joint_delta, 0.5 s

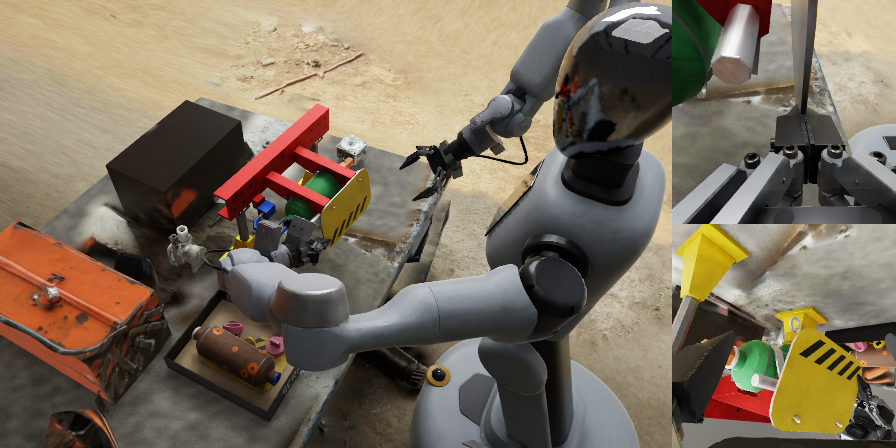R joints 94 42 -166 141 -98 -13 -19, 374 -181 203, 60 43 -67, -70 69 -19, 97. L joints 140 49 -73 -81 -85 -16 58, 461 60 181, -16 -87 -47, -98 8 18, 3. Camera 40 778 1189, 32 -58 -75, -87 -49 1

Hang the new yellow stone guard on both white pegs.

R500500500500500500500501 L502496498496545449449497
